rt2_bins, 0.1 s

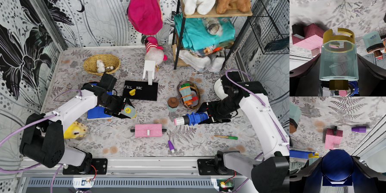R 175 -210 159, 4 31 -95, -98 -17 -9, 42. L 238 108 93, 10 -41 -91, 91 -34 26, 49. Camera -117 6 852, 50 3 -86, 1 -100 -3

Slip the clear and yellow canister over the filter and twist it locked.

0 128 128 128 128 128 128 255 122 122 132 119 113 115 239
